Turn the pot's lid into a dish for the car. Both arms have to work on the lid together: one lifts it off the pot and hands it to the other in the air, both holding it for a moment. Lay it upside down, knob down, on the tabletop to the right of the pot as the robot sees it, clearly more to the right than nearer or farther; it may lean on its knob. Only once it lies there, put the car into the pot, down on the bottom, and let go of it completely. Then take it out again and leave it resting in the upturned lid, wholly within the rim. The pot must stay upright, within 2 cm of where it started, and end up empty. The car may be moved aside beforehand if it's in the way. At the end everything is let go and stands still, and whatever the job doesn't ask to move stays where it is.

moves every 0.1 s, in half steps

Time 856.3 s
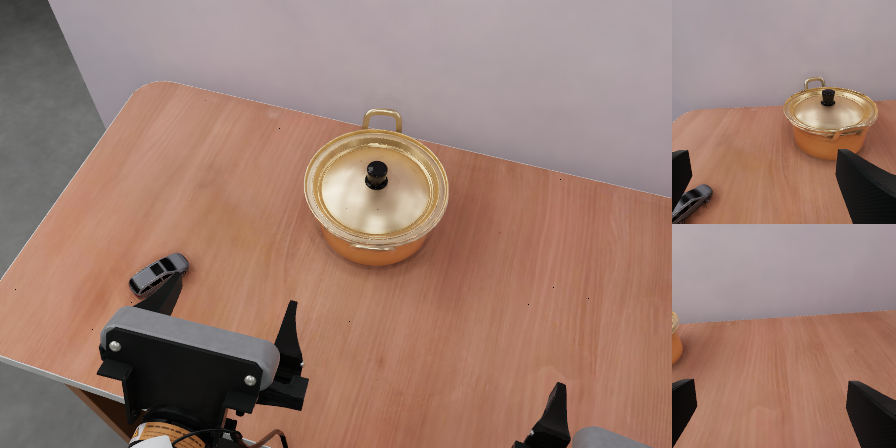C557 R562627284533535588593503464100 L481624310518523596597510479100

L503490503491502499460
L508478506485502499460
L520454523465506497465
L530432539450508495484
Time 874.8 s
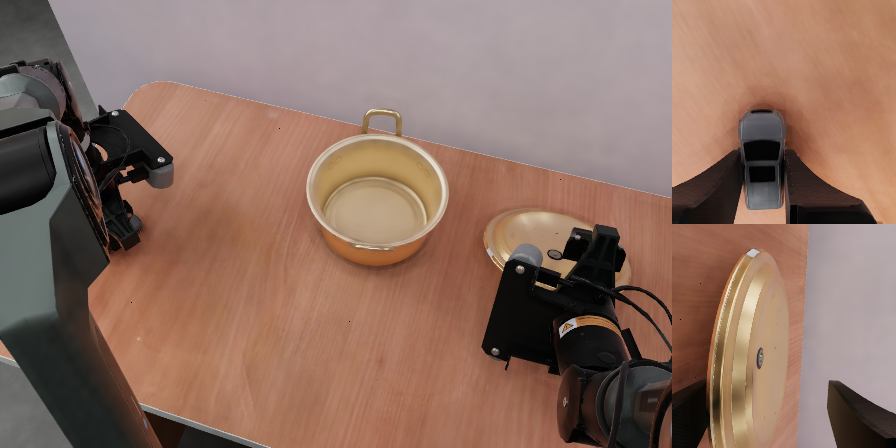C557 R567648332520549585511413548075 L436660348501600498567498426028

L500500500500498500473
L500500500500500500473
L500500500500500500473
R497494491 L504482501504496501490
R496488480 L509464501507492502490
R489472453 L522418503516484503490
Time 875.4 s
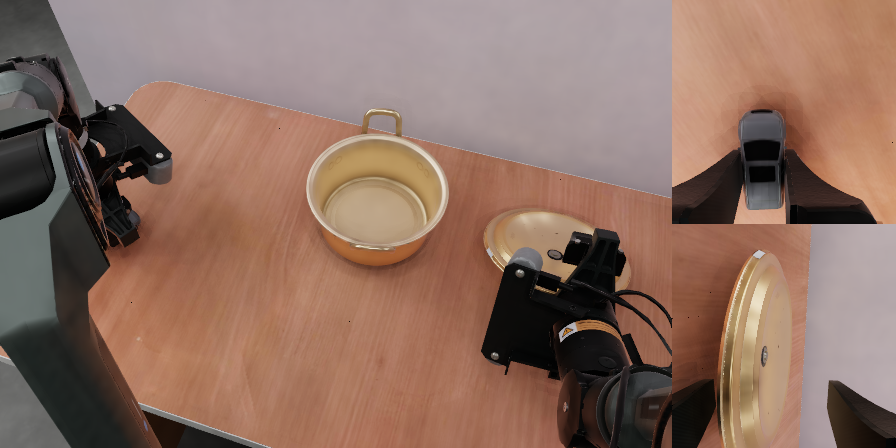C557 R567648329520550584511413549075 L435657349499600501569501428028

R484456432 L535380503525478505490
R495452439493504498500 L569366505526468502490
R508454453484506497500 L596370504525460498490
R513456477474506498500 L633412507515454489490
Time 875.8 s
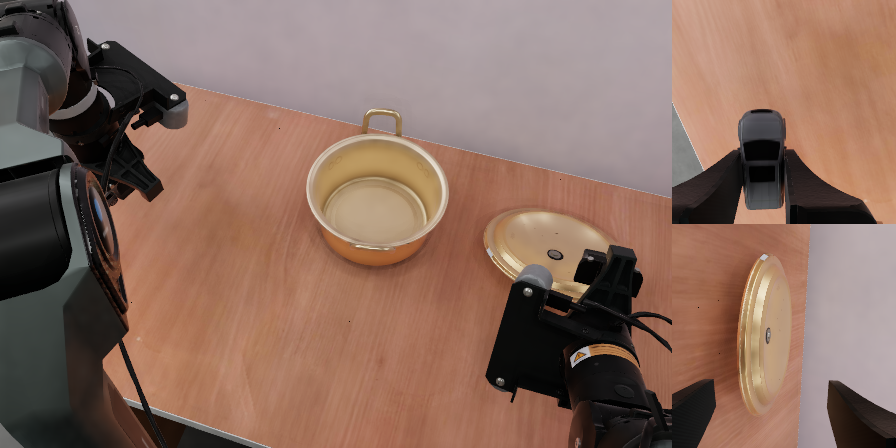C557 R566641320522555581512416553075 L445636352494599516580514442028

R516454492471506501500 L656448506507452483490
R504450505470500506500 L667478508501450479490
R490450509470496510500 L671492509501450477490
R482452521465490514500 L672494511501450477490
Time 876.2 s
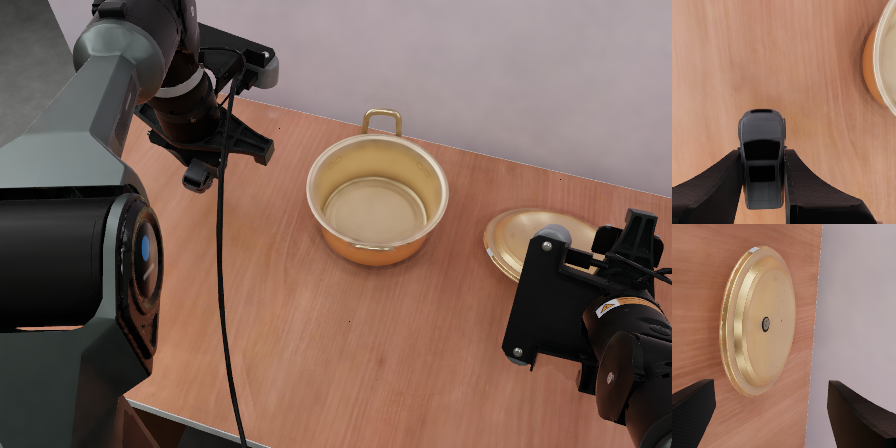C557 R568633321521569569516428567075 L472632353499599517593507465028

R478452528461488517500 L670496511499450477490
R483464544456488519500 L669498516499448477490
R490482552449490519500 L669500514499448477490
R500498552444492514500 L656522512494454481490
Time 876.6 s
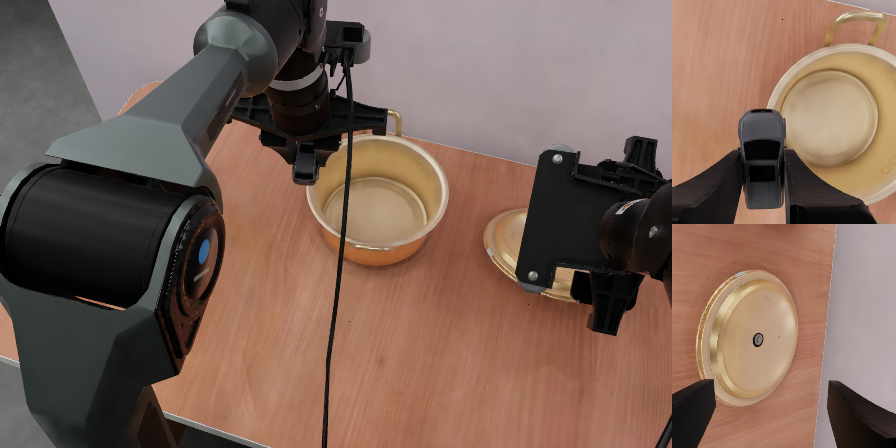C557 R566627330510585551519448583075 L499632356504598517600498492028

R510504549443496512500 L643542512491458486490
R514510535450500508500 L597576508484472495490
R514510523455502504500 L556600505480482502490
R510508511467500502500 L525610500479492507490
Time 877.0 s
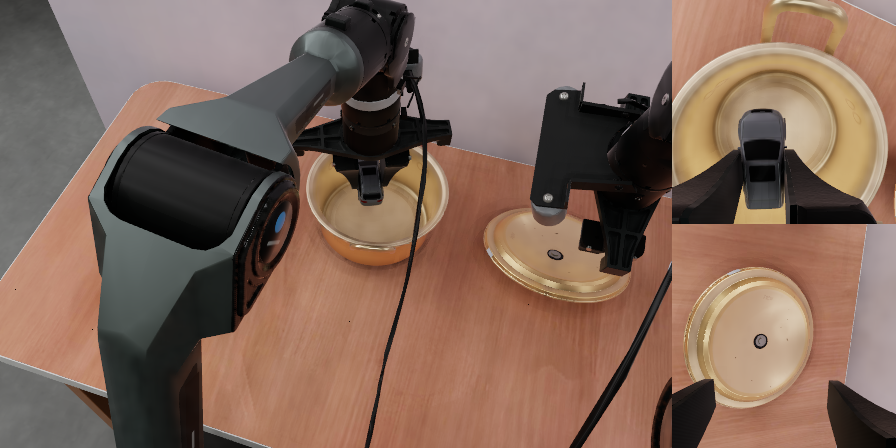C557 R569629337504596526522474594075 L513645357502600507600497507028

R506504506477500501500 L515610501479496507490
R501500502487498500500 L515582499485498505490
R500498500493498498500 L513558502489500504490
L513526502
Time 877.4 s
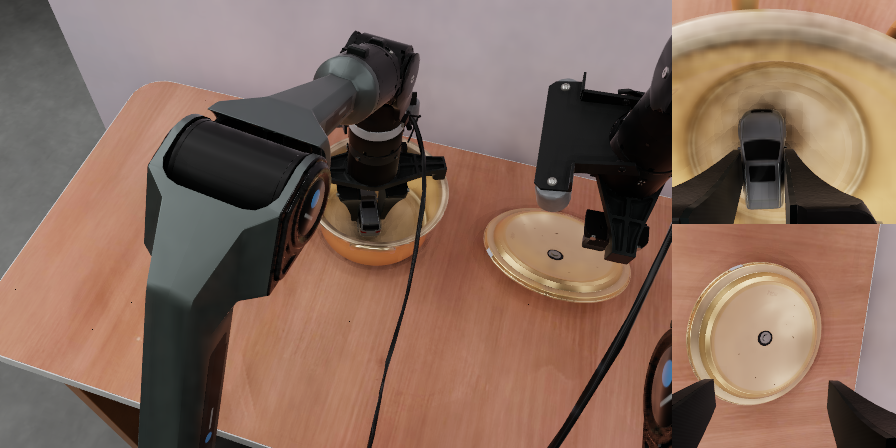C557 R569629337504598519523480595075 L514659357498600498600503508028

L513508502
R496498501 L510502499
R496498501 L509502497
L509502497
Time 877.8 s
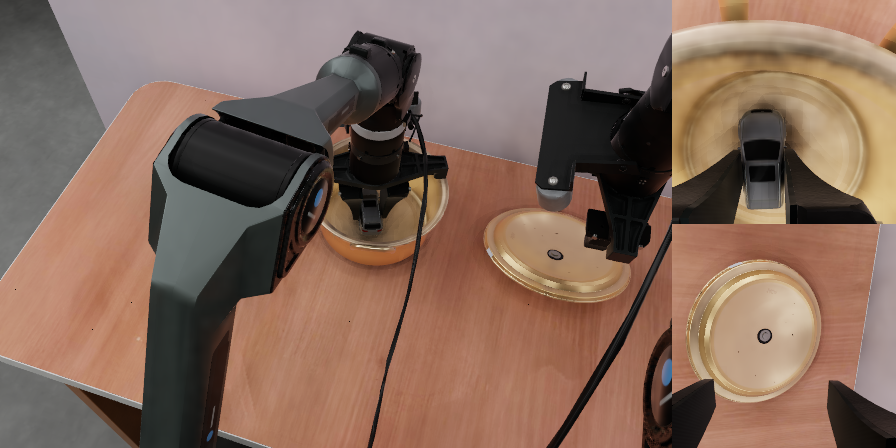C557 R570629337504598519523480595075 L514659357498600498600503508028

L507502496
L505502496
L503502497
L503502497
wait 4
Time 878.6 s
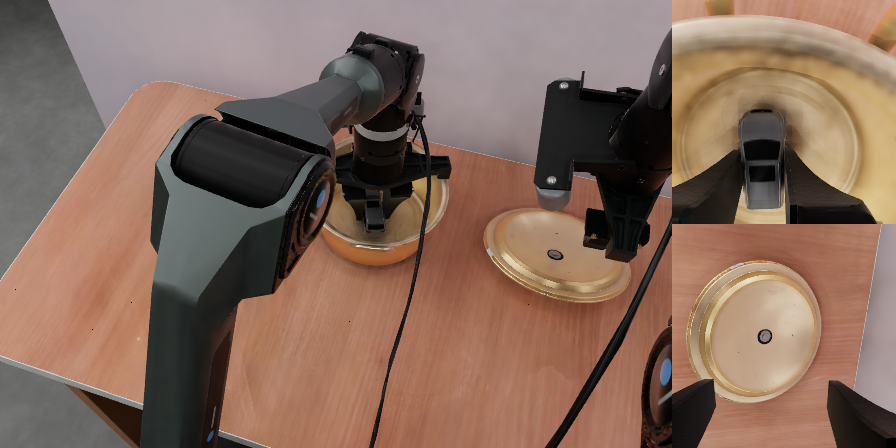C557 R569629337505598519522481596075 L515659357498600498600502508028

R500500500500500500473 L499502498500500500521
R500500500500500500473 L499502498500500500521
R500500500500500500487 L499502498500500500517
hold
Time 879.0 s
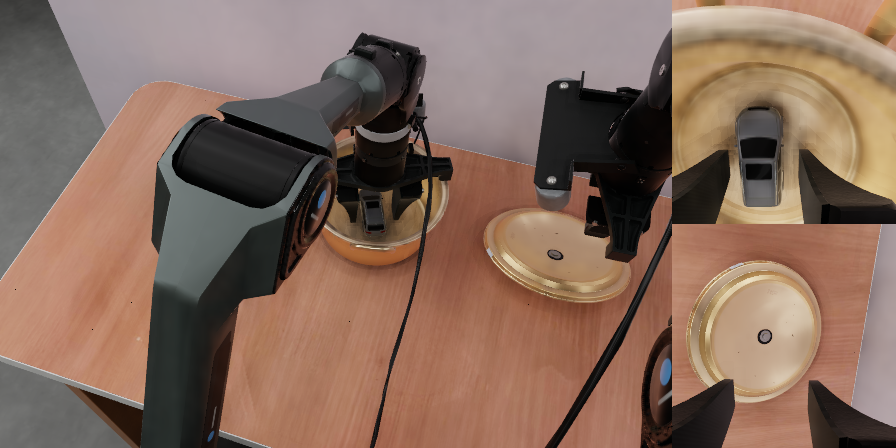C557 R569629337505598519522481596049 L516659356498600497600502508047

L496500501
L497500503
L497498503
L497480503504500499500
L497462503508500497500
R487500504501508504500 L497414505518500492500
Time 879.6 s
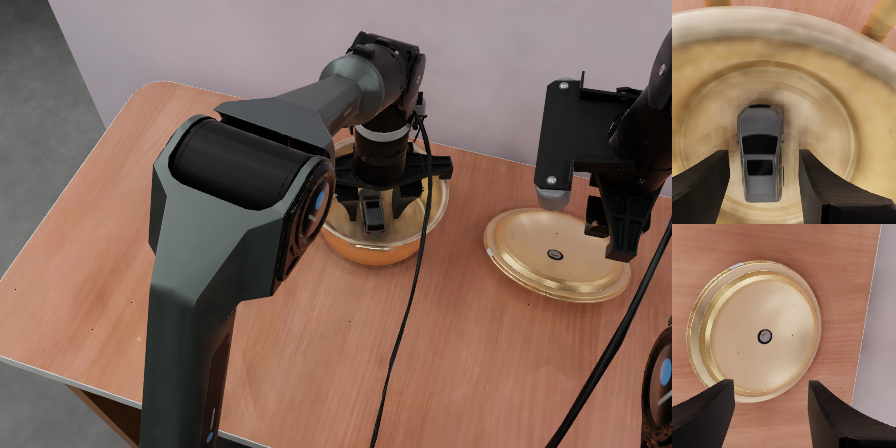C557 R569629337505598519522481596049 L516659356499600498600502508047

R472500509502516506500 L497372505527500487500
R438502523502540514500 L465360514529490486500
R410502534504558520500 L432366523528480489500
R391504540504574526500 L384408524517468494500
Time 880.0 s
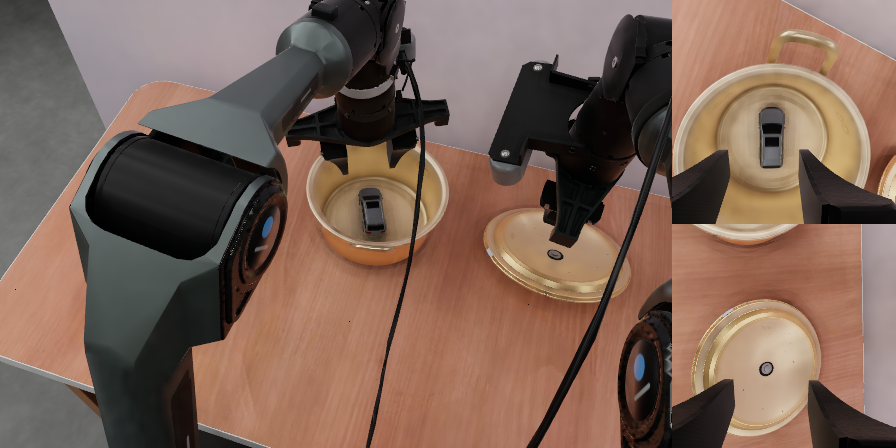C557 R558629341502598519543482588049 L511636360506598516599491514047

R383504543505580528500 L352444524509458497500
R382504543505584528500 L334466515504454499500
R382504543503584528500 L331474505502452499500
R382508545503584528500 L334472494504452501500
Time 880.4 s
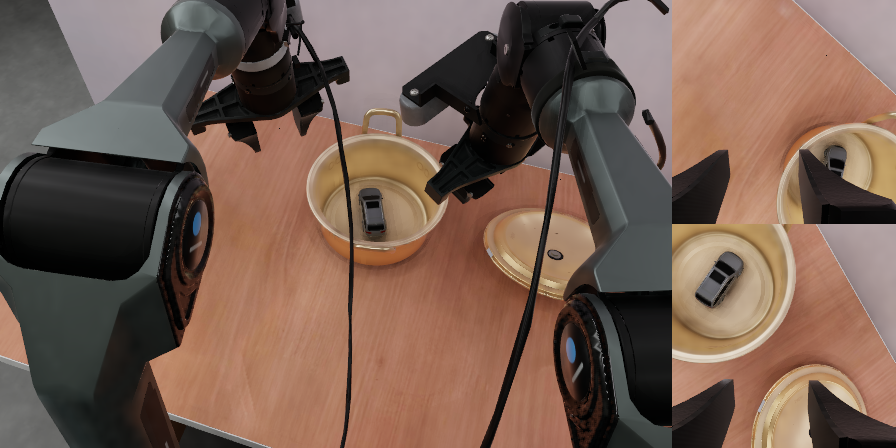C557 R538631349498598521580489559049 L484630364502598521592490539047

R382512545503584528500 L336470482504452501500
R393520539502576527500 L351472475504456501500
R402524536502570525500 L366472470506460500500
R432520529502552518500 L403478473504470501500
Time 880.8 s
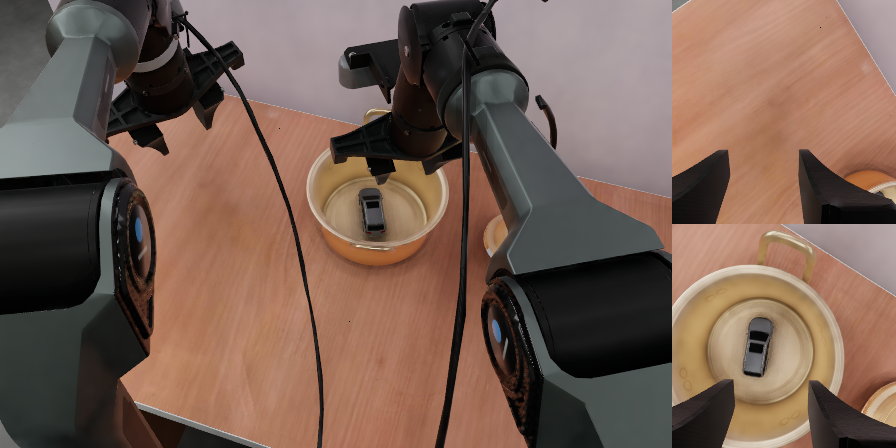C557 R520635354495598521597501522049 L460627360497597523579489560047

R454512526504538513500 L434482478503480501500
R479504520504520507500 L467488488503490501500
R493498517506510504500 L483490493
R500494513507504502500 L492492494
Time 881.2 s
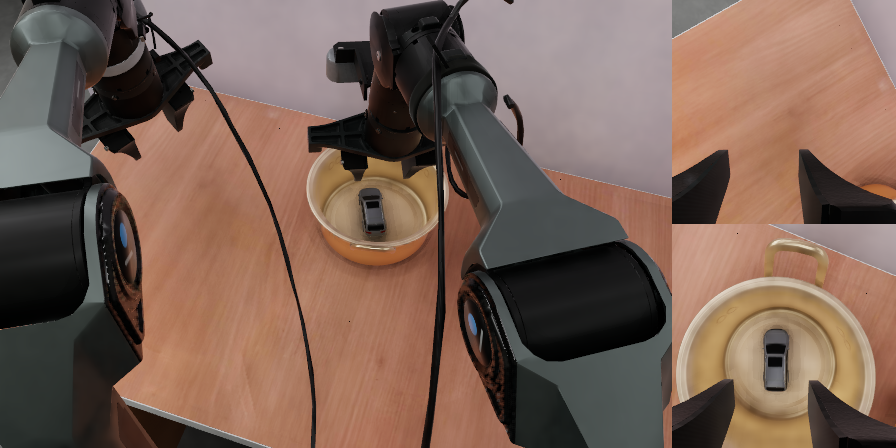C557 R516637355494598521599504511049 L454626359495597523575488565047

R499494511506502500500 L492492496
R499494511 L495490497
R501494510 L495490497
R501496508 L496492499
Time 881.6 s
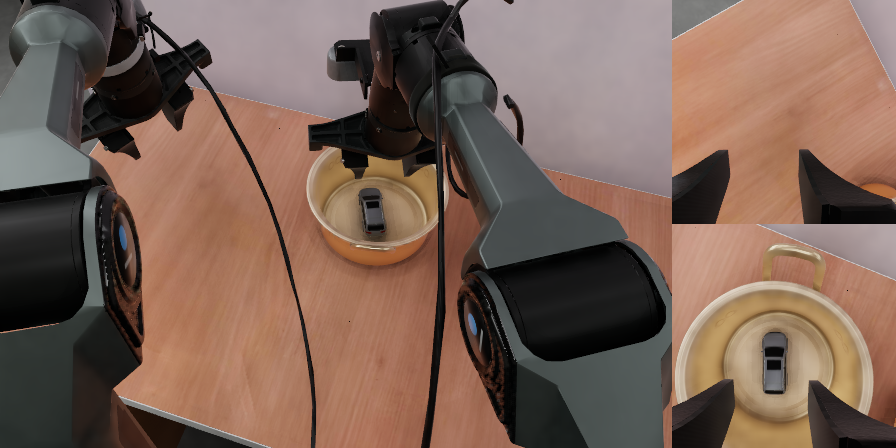C557 R516636356494597523599503510049 L454626358495597523575488565047

R500496506 L496494499
R499496503 L497496499
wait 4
R500514500496500501500
R498528501494500500500
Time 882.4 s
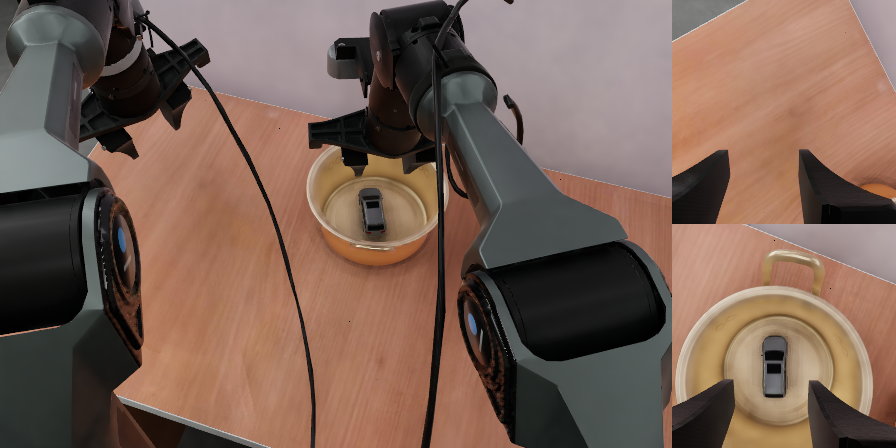C557 R516637357494597523599503510049 L454625358495597524575488565047

R494560502487498498500
R491590503480498496500
R491602503477498495500
R491604499475498495500
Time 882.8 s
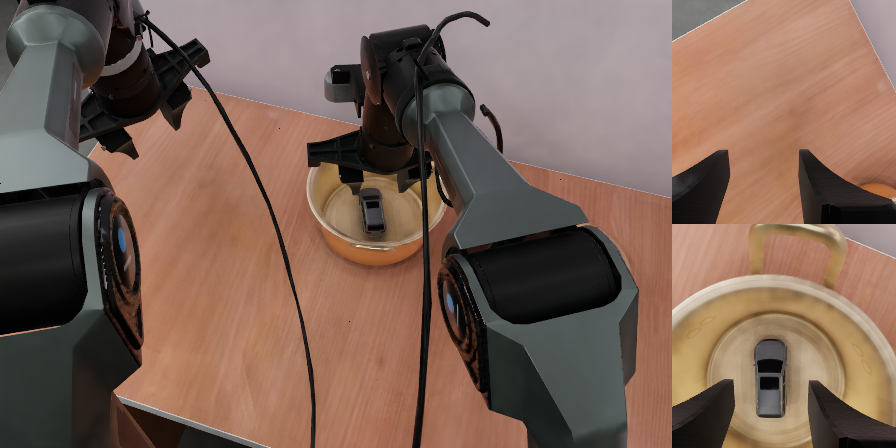C557 R515650359496599515599502510049 L454625358495597524575488565047

R492578494480498496500
R495556491482498497500
R495530491489498497500
R497514491491500499500
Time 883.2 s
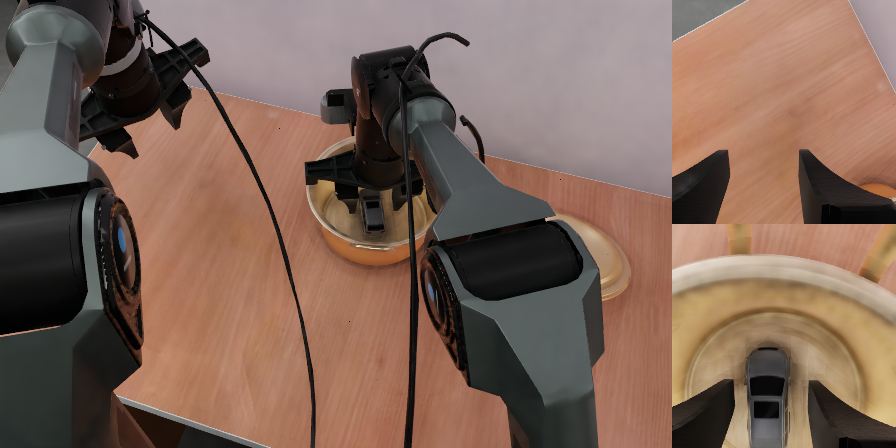C557 R514658359498600509599501510049 L454625358495597524575488565047

R497508491494500500500
R499506490
R500508487494500500500
R500508487494500500500
R501508489
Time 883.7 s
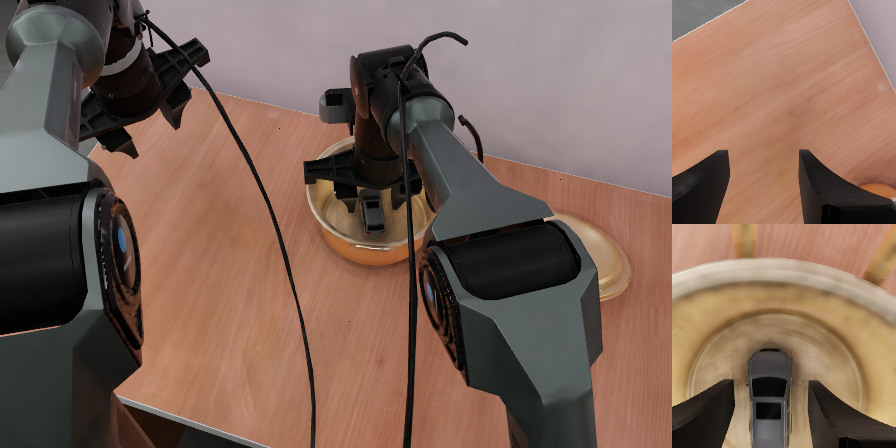C557 R514658359498600509599501510049 L454625358495597524575488565047

R499506492
R498506494
R499504496
hold
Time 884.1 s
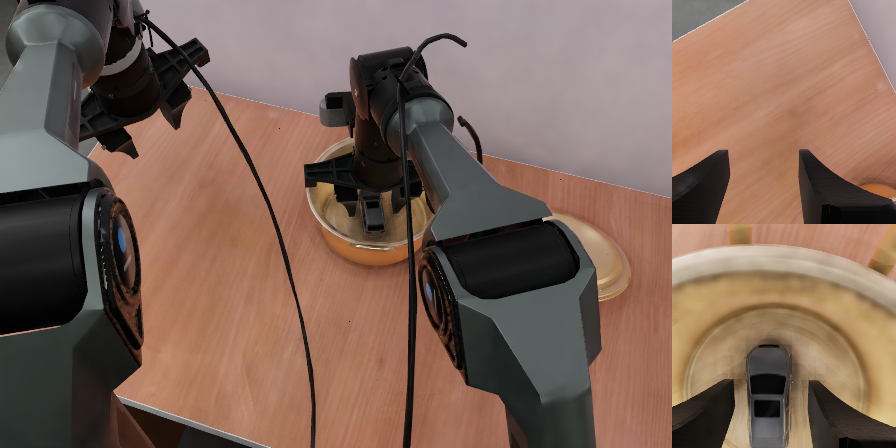C557 R514659358498600507599501510049 L454625358495597524575488565047

hold
hold
R500500500500500500460
R500500500500500500460
R500500500500500500467
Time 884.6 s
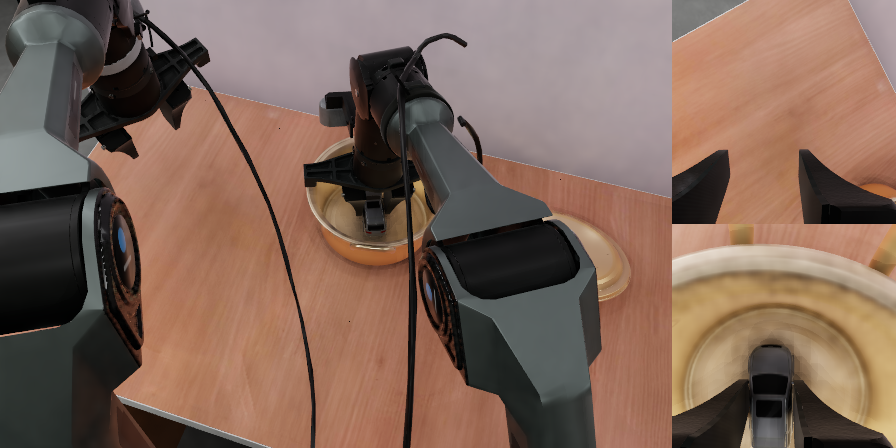C557 R514659358498600507599501510029 L454625358495597524575488565047

R500500500500500500472
R500500500500500500472
R500500500500500500472
R502484499504500501490
R502468499507500502490
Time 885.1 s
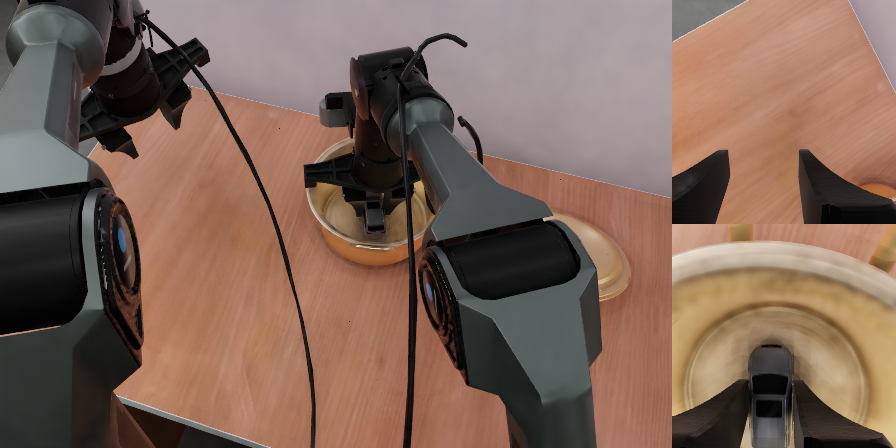C557 R514659358498600507599501510029 L454625358495597524575488565047

R504424499516498505490
R504380505527498506490
R519352506535486505490
R539344508539474502490
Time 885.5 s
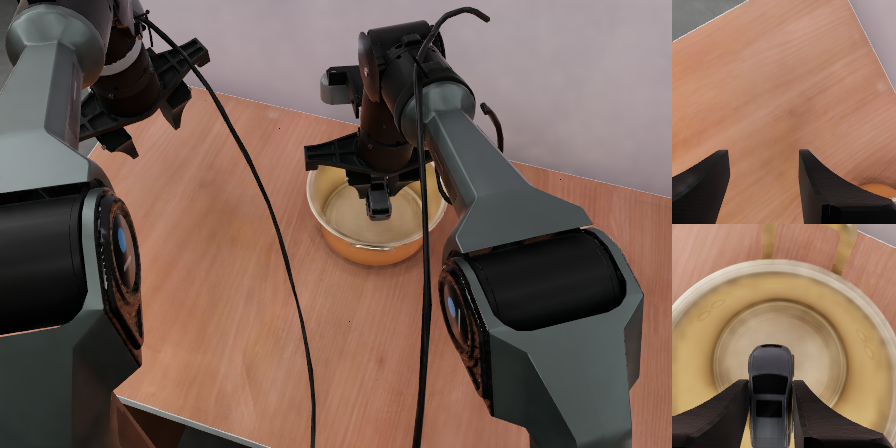C557 R515643356495599516599502515029 L454625358495597524575488565047

R575388498527454493490
R604434491518440484490
R620468486509430476490
R621484483506426473490
